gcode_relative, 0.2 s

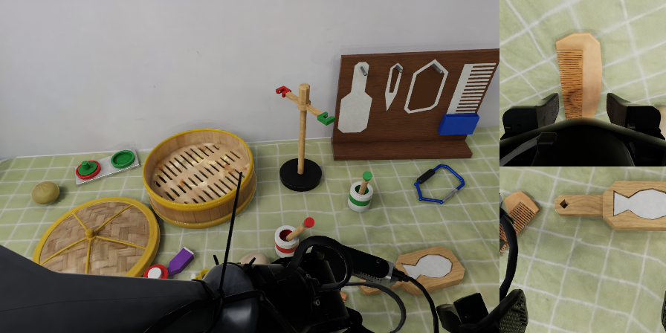R 178 -197 165, 49 15 -86, 26 -96 -2, 75. L 220 -40 36, 29 -14 -95, 44 90 0, 58. Camera 18 20 539, 71 4 -70, -1 -100 -7

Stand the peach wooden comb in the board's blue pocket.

T1 G91 G1 X3.0 Y10.1 Z-6.4 A-0.5 B3.5 C-2.3 S74.5
T2 G91 G1 X4.2 Y21.3 Z14.5 A-2.4 B-0.1 C-0.4 S42.1
